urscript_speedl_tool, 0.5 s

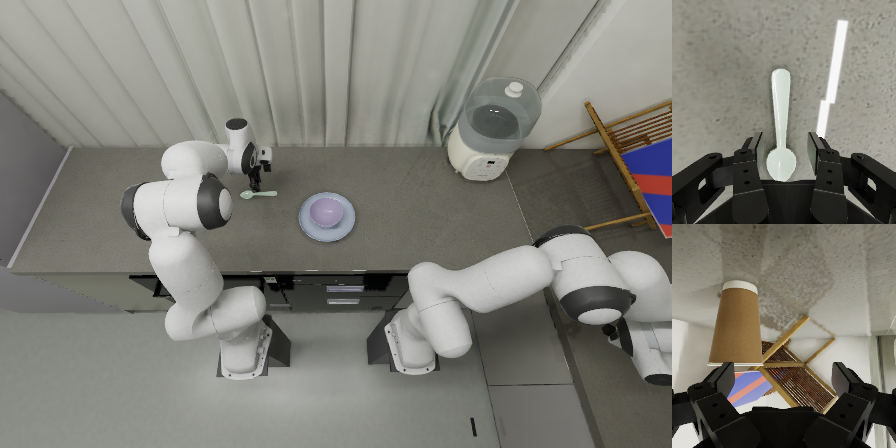R 980 994 289, 39 40 83, -90 1 43, 85. L -304 1048 746, 0 100 0, 10 0 -100, 40. Camera 1137, 2 88 47, 100 -2 0

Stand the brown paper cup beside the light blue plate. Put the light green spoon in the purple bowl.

speedl(in_tool([0.038, -0.047, 0.084, 0.14, -0.06, 0.06]), a=5) # right
rq_move(1) # right
speedl(in_tool([0.000, 0.000, 0.000, 0.00, 0.00, 0.00]), a=5) # left
rq_move(135) # left
